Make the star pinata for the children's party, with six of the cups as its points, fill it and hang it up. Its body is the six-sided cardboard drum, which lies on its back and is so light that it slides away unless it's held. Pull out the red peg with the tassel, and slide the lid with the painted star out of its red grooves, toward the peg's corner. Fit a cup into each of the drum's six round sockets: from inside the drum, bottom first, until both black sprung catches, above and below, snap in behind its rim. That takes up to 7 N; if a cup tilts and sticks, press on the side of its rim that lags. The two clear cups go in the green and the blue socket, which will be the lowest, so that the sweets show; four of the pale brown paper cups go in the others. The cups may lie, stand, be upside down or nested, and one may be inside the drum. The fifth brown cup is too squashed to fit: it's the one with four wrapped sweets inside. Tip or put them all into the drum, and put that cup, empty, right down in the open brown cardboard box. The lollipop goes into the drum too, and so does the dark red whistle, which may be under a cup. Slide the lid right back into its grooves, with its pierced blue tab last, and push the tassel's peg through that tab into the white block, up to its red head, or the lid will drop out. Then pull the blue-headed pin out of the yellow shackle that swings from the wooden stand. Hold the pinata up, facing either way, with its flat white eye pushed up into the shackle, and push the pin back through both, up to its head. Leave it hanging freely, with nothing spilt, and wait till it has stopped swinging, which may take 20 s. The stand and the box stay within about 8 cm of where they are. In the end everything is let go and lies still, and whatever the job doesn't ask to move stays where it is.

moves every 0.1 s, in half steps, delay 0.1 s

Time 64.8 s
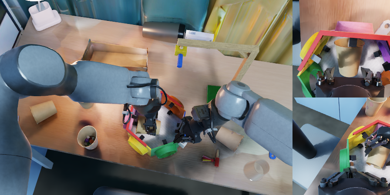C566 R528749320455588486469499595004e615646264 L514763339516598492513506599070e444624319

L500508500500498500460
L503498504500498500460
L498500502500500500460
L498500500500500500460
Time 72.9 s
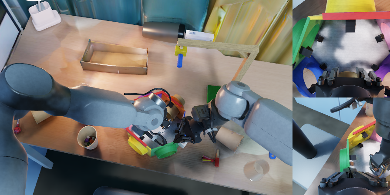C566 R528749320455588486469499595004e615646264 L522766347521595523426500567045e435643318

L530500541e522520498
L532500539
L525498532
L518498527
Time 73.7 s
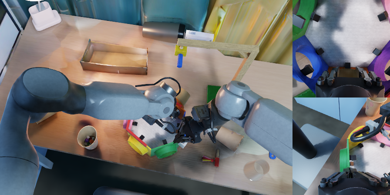C566 R528749320455588486469499595004e615646264 L529767356520595523425500566045e442646318

L502460502
L502460502
L504462499
L502462500
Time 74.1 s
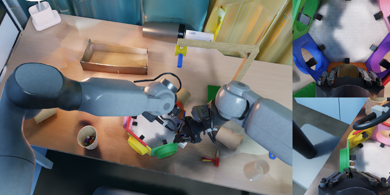C566 R528749320455588486469499595004e615646264 L529760356520595524425500566045e440642318

L502476500
L502490500
L482484479
L465470458
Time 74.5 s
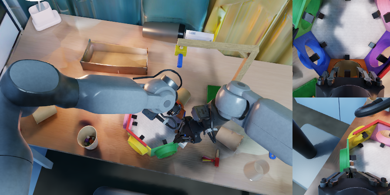C566 R528749320455588486469499595004e615646264 L529756356520595524425500566045e438639319

L472472463
L478464459
L470448459
L467434457
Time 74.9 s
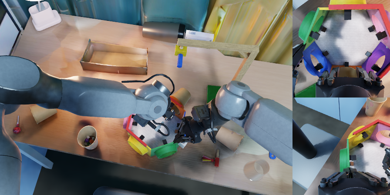C566 R528749320455588486469499595004e615646264 L522750349520595524425499566045e430635318

L471430455
L486456472e477458496
L500484490e498476500
hold
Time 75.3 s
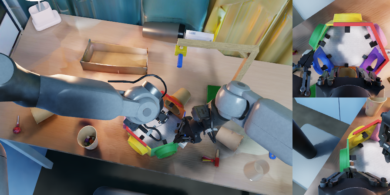C566 R528749320455588486469499595004e615646264 L517739343521595524425500566045e422627317

hold
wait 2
R500500500500500500527 L497500472503516495494
R500500500500500500527 L493500444504530491494
R498498500500500502521 L487504425504534491491
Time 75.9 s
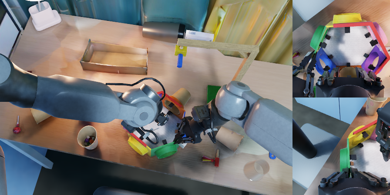C566 R529750319456589486469500595017e615646264 L517739339525594524431500572041e420626316

R496496503500500502506 L490502427504536491494
R507468505 L491502432504532491493
R516440507500504500500 L491500445505528493495
R519430515502506502500 L493500453503524495500e482486493
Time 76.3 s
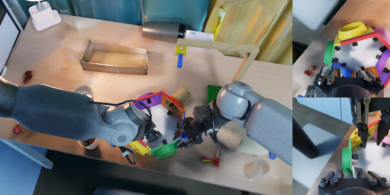C566 R530747319456588485469501595030e616645262 L515739326537591520450501587032e411625314

R537460513502516500515 L492500451503526493500e482486491
R561492509502530498515 L491500443505530493500
R548502505502524498510 L490502457503520495500
R549504499500522498515 L496500480500506498500
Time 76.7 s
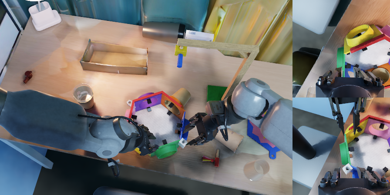C566 R539742321456589491482501598044e621641256 L514739316544588515468500595031e407623312

R557506501500528498513
R549504503500522498509
R549504503500524498515
R556506505502530498513
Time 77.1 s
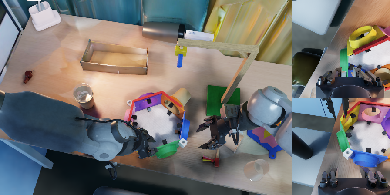C566 R549744321457590498499502600059e625641248 L514739315545588514469500595031e406623312

R547504501502522498508
R547504501500522498514
R556504505500530498513
R550504505502522498509
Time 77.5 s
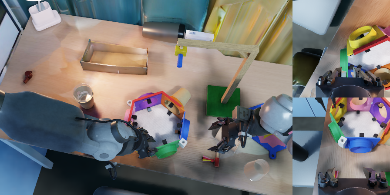C566 R560746321460592505517502598076e628640241 L514739315545588514469500595031e406623312

R549504503502522498510
R558506505501530496508
R547504503500522498505
R541504502500520498500
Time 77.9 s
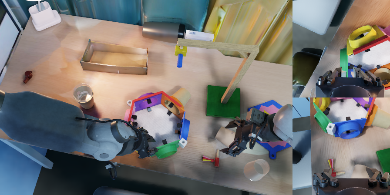C566 R572748321465593512535501594088e631640234 L514739315545588514469500595031e406623312

R546504505502524498500
R547504503502522498500
R527500501500512500500e504486491
R521498504500510500500e502484498
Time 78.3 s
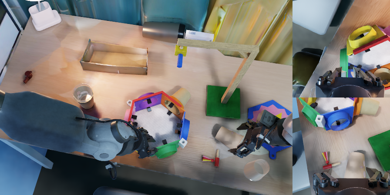C566 R580749321468593516548501588089e632639230 L514739315545588514469500595031e406623312

R524498510502512498500
R526498509502512498500
R519498504502510500500
R517498505502508500500
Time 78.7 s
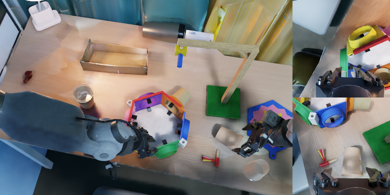C566 R585750322471594519554500584089e632637229 L514739315545588514469500595031e406623312

R513498504500506500500
R509498504500506500500
R509498506502506500500
R509498506502506500500
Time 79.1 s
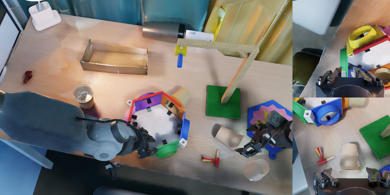C566 R587751322472594520558500582089e632637228 L514739315545588514469500595031e406623312

R509496504e500486502
R503496506e501486504
R502494508
R498492511
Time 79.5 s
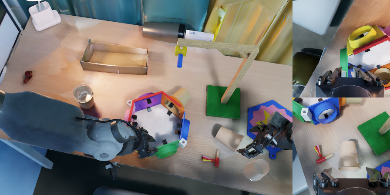C566 R589751321473594520559500580089e633636228 L514739315545588514469500595031e406623312

R495494507
R495494507
R495494507
R495494507
R495494507
R497496507
R497496505
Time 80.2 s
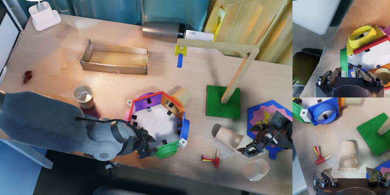C566 R589751322473594520560500580089e633636228 L514739315545588514469500595031e406623312

hold
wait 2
R489522506 L502514502
R480544512 L504528501
R479556508 L505536503
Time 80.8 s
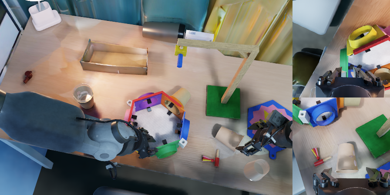C566 R588752324473594522560499580089e632637230 L514740315545588514469500595031e407624312

R483556505 L503538504
R487554505 L505538503
R486554503 L504538501
R492534500498500500460e492504524 L500524502500500500470
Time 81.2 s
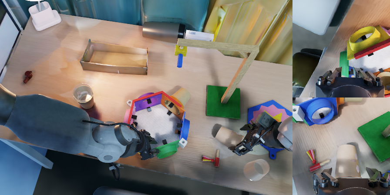C566 R585762326473594522560499580089e630640236 L516747315545588514469500595031e410628313

R497514494498500500460e497496515 L498512502500498500470
R502502500500500500460 L498504502500500500481
R503500504500500500460 L498504500
R502502500500500500460 L498504500
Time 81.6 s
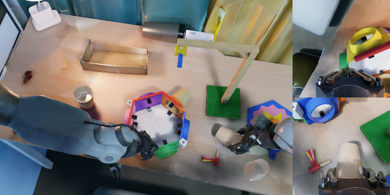C566 R584765326472594521560500580067e629641238 L516749315545588515469500595004e411629314

R502500500500500500460 L498504500
R498470500
R496440501
R495426505 L498502500
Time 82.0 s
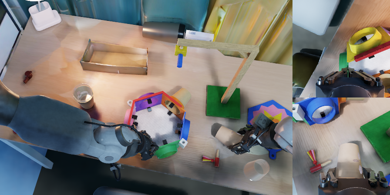C566 R583762325472594520559501580067e630640238 L516749315545588514469500595004e411629314

R478436512502496502490
R456448515503492504490
R448454516503490504490
R442460517501488506490e493476528
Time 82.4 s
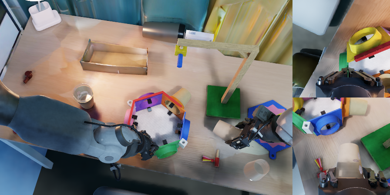C566 R577750327470593520557501582067e630636237 L516749315545588514469500595004e411629314

R439464520503488506490e490474534
R438466518503488504490
R436468517503488506490
R434468517501486506490
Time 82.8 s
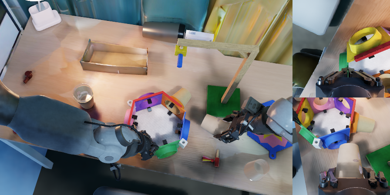C566 R566743330465592519550502586067e629632242 L516749315545588514469500595004e411629314

R434468519501488506490
R431470522503488506490
R432476517503488504490e478476545
R431478513503488504490e477472549
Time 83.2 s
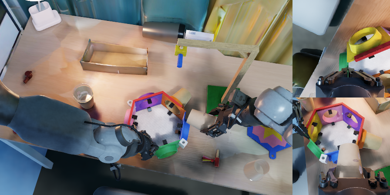C566 R552738334460590517543503590067e626631249 L516749315545588514469500595004e411629314

R432482515502486500490
R429488514502486500490
R429490512500486500490
R429492512500488500490
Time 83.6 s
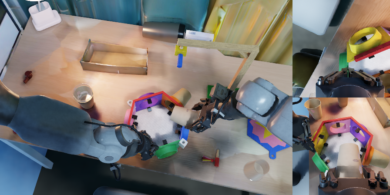C566 R539735336457589514535502594067e621628259 L516749315545588514469500595004e411629314

R427494512502488500490e460478555
R431496511502490500490e459474551
R461498508502492498490
R469498506502494500490
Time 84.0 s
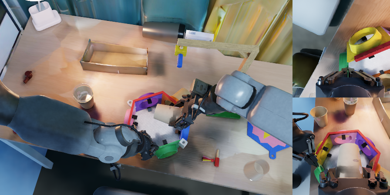C566 R525733338456589512528501596067e614625268 L516749315545588514469500595004e411629314

R469498506500494500490
R466498505e473478528
R470498504500496502490e474474525
R482500503502494500490
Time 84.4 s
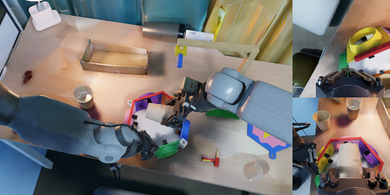C566 R519733339455589510525501597067e610623272 L516749315545588514469500595004e411629314

R487500505
R489500504
R488500502e484480513
R489500504502498500490e482476514
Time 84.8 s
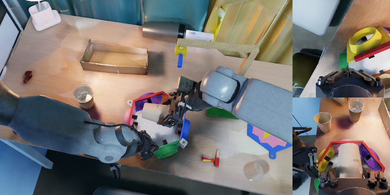C566 R516733339455589510523501597067e607621275 L516749315545588514469500595004e411629314

R493500503
R493498503
R494500501
Re489486506
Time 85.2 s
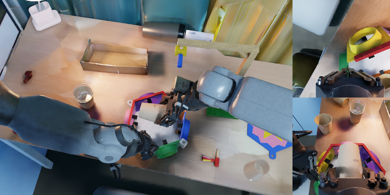C566 R514732340455589510521500598067e605618276 L516749315545588514469500595004e411629314

Re491486506
hold
hold
hold
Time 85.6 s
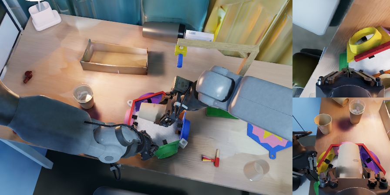C566 R513732340455589510522500598067e604617277 L516749315545588514469500595004e411629314

hold
R502530502500498500490
R502560502
R507572497
R503572493
R499574496
